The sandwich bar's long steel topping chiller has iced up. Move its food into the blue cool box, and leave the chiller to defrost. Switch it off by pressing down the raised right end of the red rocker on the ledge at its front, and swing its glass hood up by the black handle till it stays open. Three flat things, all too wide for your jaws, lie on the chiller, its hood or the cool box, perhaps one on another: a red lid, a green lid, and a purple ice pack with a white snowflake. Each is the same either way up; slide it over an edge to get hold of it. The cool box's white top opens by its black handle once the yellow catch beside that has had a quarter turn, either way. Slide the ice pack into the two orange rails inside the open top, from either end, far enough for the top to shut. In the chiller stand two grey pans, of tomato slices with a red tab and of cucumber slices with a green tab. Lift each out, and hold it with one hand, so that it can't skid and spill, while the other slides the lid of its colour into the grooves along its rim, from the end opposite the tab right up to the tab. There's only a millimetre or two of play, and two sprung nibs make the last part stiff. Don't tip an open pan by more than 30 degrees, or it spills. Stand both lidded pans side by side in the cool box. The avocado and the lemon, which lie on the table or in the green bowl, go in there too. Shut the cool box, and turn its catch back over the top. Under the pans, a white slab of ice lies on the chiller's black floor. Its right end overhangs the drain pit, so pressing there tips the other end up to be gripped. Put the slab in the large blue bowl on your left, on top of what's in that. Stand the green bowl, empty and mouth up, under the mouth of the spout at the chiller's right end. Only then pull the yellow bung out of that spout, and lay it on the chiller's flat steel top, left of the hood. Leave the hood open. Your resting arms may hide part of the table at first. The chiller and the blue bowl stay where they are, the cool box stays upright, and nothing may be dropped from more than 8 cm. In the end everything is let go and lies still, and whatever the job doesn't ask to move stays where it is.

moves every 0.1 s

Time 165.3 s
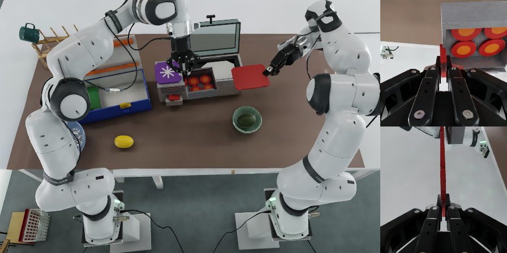C564 R574718408424504435506600499007e614668352 L496722406510586450599497514009e407675357

R480498495 L497493481500506501491
R481498494 L498493482499505501491
R483498494 L498493482499504501491
R485498493 L499493482500504501491
R487497494 L499494485500503501491
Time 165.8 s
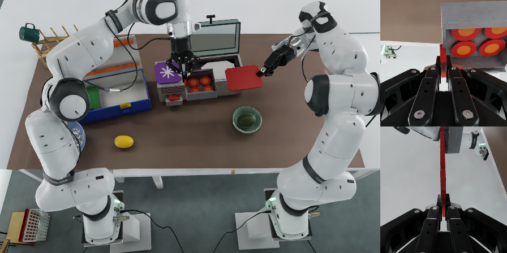C564 R567720408424505436507600500007e612667351 L495721403508586449599496510009e407674356

R488497494 L499497488
R488497494 L498500492
R488497494 L498502495
R491496494 L499502496
R494495494 L501501498
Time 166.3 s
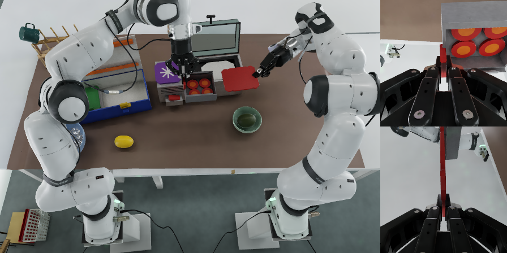C564 R564721408424505436507600499007e611667351 L495720401506586449600498508009e407673354

R496495494 L502501500
R497494495 L503500501
R498495495 L503500502
R499496496 L503500502
R501498498 L502500502
